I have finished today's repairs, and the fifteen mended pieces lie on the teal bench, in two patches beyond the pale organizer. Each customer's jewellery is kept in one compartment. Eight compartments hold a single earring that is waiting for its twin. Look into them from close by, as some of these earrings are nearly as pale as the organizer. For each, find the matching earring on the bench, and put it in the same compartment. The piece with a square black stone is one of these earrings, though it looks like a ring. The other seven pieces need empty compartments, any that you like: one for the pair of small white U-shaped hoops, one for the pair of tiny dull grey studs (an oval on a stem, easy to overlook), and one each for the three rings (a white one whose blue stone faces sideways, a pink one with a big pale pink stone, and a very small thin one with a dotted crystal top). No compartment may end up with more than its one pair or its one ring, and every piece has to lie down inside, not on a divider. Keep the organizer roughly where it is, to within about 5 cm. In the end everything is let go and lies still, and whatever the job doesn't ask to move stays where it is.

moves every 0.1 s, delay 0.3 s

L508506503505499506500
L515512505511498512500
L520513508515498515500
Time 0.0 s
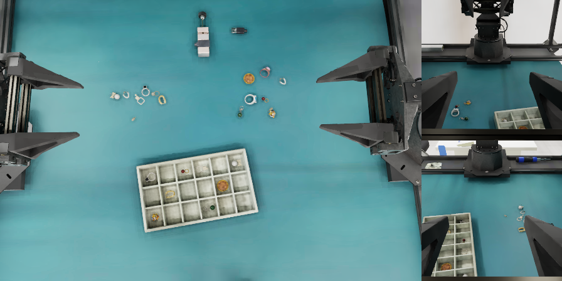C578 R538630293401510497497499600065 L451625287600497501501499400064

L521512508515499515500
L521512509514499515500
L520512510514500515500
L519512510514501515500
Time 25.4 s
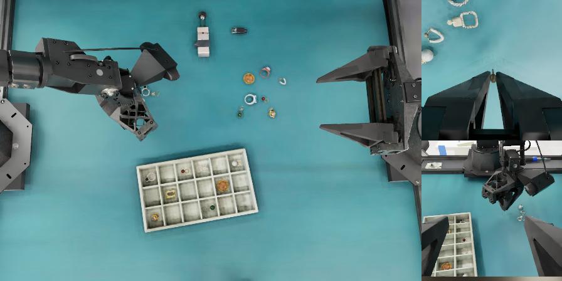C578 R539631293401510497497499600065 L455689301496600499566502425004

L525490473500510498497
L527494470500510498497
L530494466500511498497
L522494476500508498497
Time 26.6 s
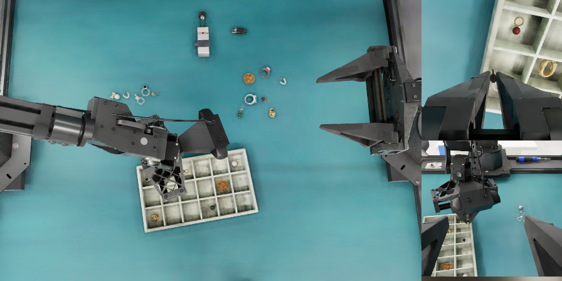C578 R539631293401510497497499600065 L474686275496600500537502407004

L519494478499510498497
L520494480499512497497
L517493484499510497497
L511498488499506497497
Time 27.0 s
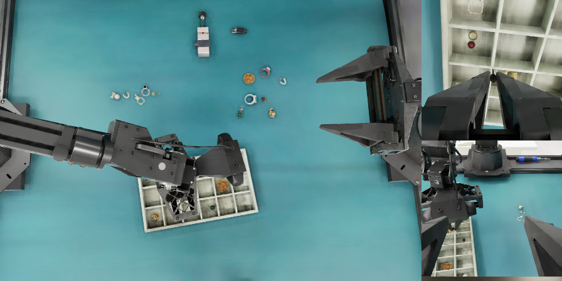C578 R539631293401510497497499600065 L481687266496600501527502404004

L508502494499502498497
L507501496
L507501497499501497497
L507501497499501497497
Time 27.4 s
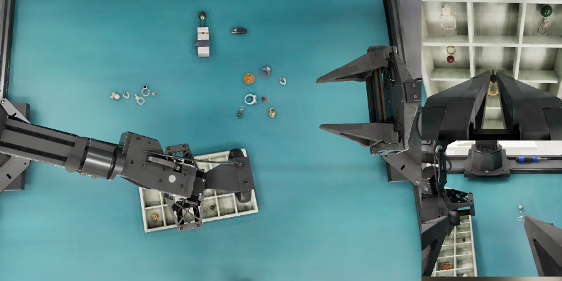C578 R539631293401510497497499600065 L483689263495600501519501402004

L506502498
L504502498
L504501499
L503502500
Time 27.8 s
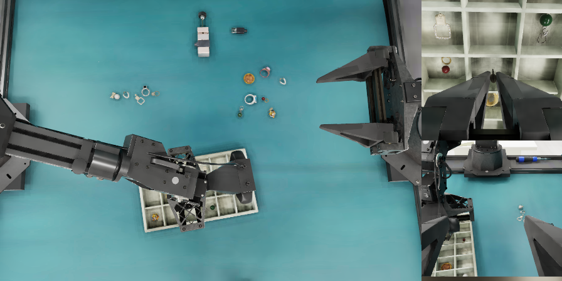C578 R539631293401510497497499600065 L484691263496600500519501402004

L503501500
L502499500
L503496500
L503495500
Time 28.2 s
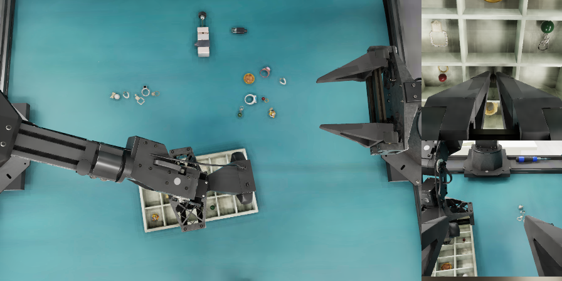C578 R539631293401510497497499600065 L485694263497600500519501402004

L502495500
L502495500
L503494500
L503494500
L503494500
L503494500
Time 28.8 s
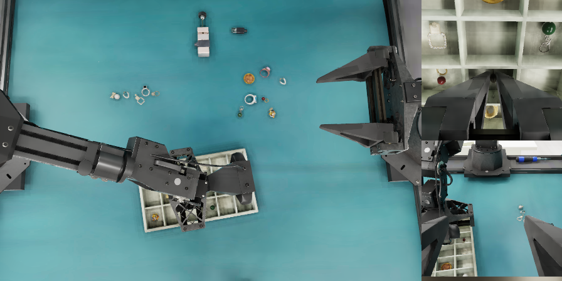C578 R539631293401510497497499600065 L485695263497600500518501402004

L502495500
L502495500
L502496500
L502497500
L501498500
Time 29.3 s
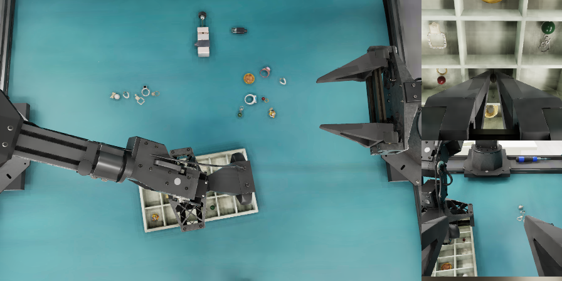C578 R539631293401510497497499600065 L485694263497600500518501402004

hold
hold
hold
hold
